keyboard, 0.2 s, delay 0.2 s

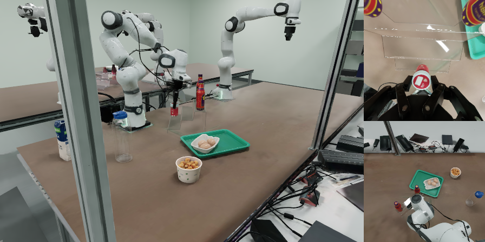R -49 476 1522, -13 99 -1, 4 -1 -100, 54. Camera 614, 0 36 93, 100 -1 0

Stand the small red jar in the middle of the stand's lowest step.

> f7 x40
